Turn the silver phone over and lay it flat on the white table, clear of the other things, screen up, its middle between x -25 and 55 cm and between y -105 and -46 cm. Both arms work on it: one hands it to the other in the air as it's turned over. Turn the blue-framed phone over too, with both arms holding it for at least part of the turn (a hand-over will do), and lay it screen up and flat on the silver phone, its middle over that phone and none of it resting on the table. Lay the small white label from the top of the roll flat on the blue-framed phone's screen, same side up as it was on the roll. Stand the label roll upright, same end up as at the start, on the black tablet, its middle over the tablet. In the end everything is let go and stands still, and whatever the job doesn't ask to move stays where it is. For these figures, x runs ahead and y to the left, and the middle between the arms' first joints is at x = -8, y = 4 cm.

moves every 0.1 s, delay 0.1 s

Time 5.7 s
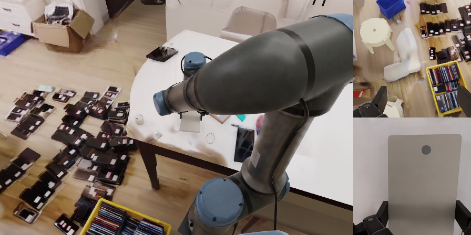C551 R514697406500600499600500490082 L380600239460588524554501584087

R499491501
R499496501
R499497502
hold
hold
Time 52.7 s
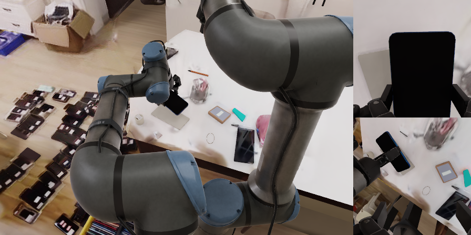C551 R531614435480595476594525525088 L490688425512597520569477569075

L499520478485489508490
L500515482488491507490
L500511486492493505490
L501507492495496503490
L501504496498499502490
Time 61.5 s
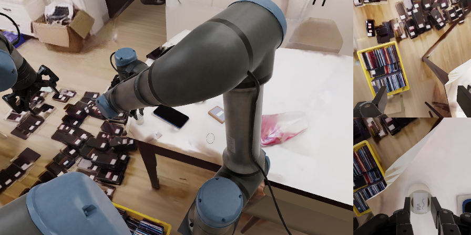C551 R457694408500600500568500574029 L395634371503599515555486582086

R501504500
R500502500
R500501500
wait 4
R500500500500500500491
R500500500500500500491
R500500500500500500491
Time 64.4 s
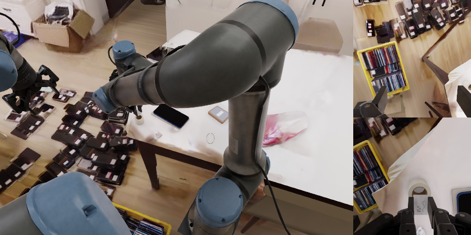C551 R457687407500600500568500574020 L395634371503599515555486582086

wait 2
R510502504500499500500
R536507512500496500500
R568514520500493500500
R588518520500491500500
R586518515500492500500
R563512507500494500500
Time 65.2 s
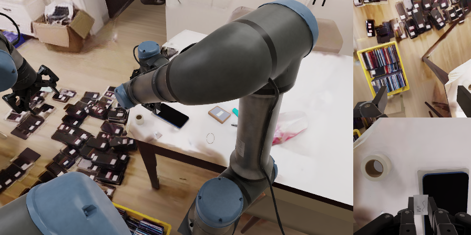C551 R480692413500600500561500579020 L395634371503599515555486582086

R531506503
R508501500
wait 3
R501504500
R501507501
R501511501
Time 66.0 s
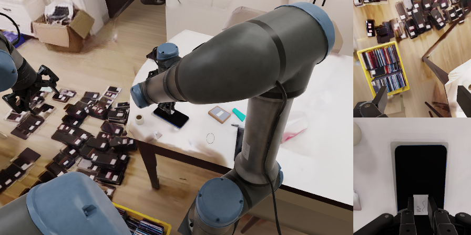C551 R492694415500600500558500581020 L395634371503599515555486582086

R501512501
R501510500
R501508500
R501507500
R501506500
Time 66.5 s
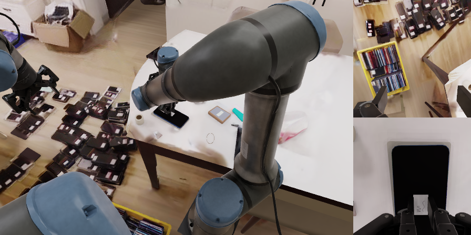C551 R492698415500600500558500581020 L395634371503599515555486582086

R500504500
hold
hold
R500500499500500500510
R500500499500500500510
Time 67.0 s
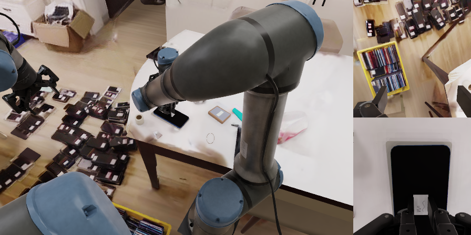C551 R492699415500600500558500581020 L395634371503599515555486582086

R500500500500500500510
hold
R500498501
R500496500
R501491500
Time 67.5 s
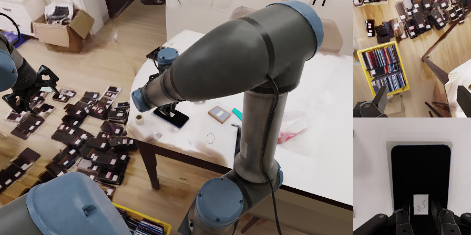C551 R492699415500600500558500581030 L395634371503599515555486582086

R500487500
R500485500500500500526
R500484500500500500526
R500487500500500500526
R500490501500500500513
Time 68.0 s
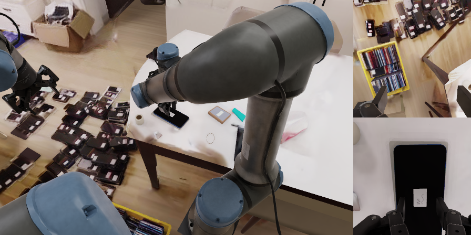C551 R492694415500600500558500581049 L395634371503599515555486582086

R500495500
R500497500
hold
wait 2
R478499498
R430498491
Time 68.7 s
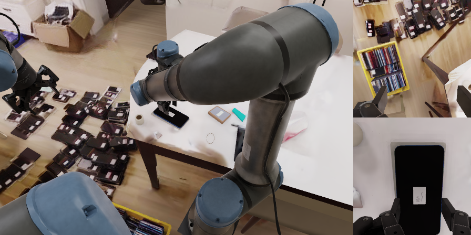C551 R491692415500600500558500581056 L395634371503599515555486582086

R385496479
R392497474
R442499482
R484501494
hold
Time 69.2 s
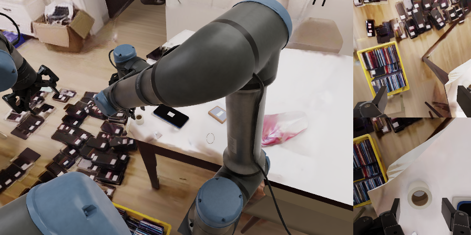C551 R457690407500600500558500581056 L395634371503599515555486582086

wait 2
R500503500
R500504500
R500509500
R501512500
R501516500
R500515500
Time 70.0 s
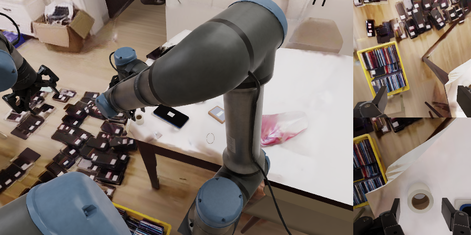C551 R457694407500600500558500581056 L395634371503599515555486582086

R500511500
R500510500
R501510500
R501510500
R500507500
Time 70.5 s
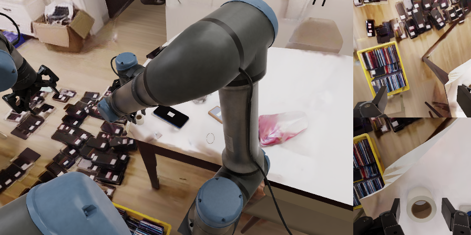C551 R457699408500600500558500581056 L395634371503599515555486582086

R500506500
R500504500500500500460
R501502500500500500460
R501501500500500500460
R501501500500500500461
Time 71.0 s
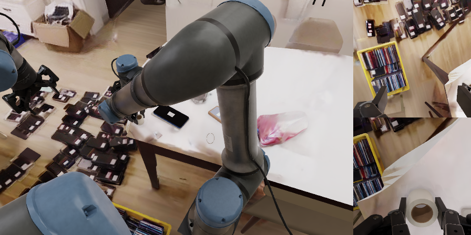C551 R457701408500600500558500581038 L395634371503599515555486582086

R500501500500500500463
R501501500500500500463
R501500500500500500463
R501501500
R501501499
R501501499
R501500499
R501499500
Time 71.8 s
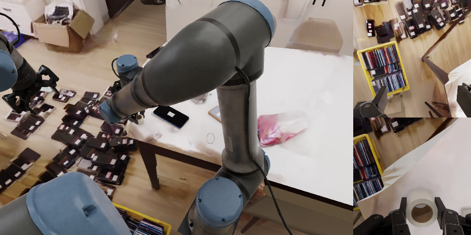C551 R457701408500600500558500581038 L395634371503599515555486582086

R501497500
R500492500
R500487500
R499484500
R500483500
R499485501
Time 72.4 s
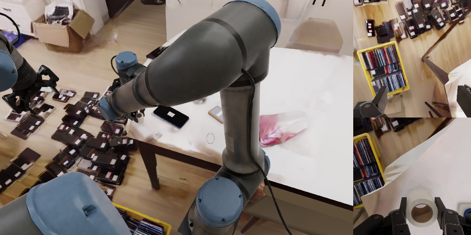C551 R457696407500600500558500581038 L395634371503599515555486582086

R499488501
R499493501
R500496500
R500498500
hold
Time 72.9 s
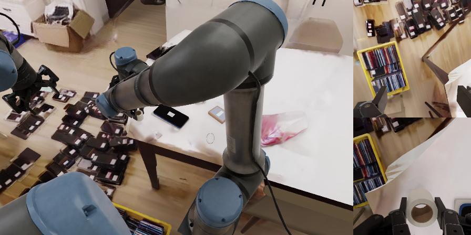C551 R457693407500600500558500581038 L395634371503599515555486582086

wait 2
R507499502
R526498507
R555496513
R584495515
R606494511
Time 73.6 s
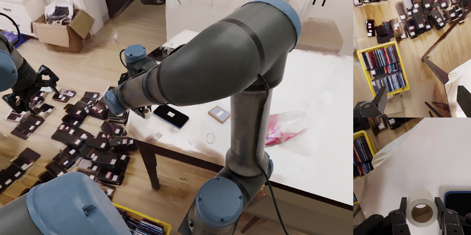C551 R469692410500600500558500581038 L395634371503599515555486582086

R622495502
R631495489
R633497474
R628498460
R616500449
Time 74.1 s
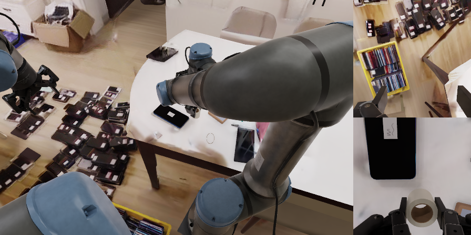C551 R525690407500600500558500581038 L395634371503599515555486582086

R601501442
R583503440
R564504444
R545504455
R526502472
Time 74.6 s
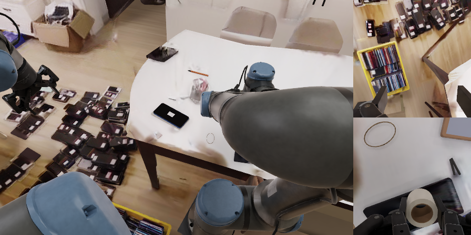C551 R565691382500600500558500581038 L395634371503599515555486582086

R511501488
R502500497
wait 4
R500503499
R500506499
R500511499
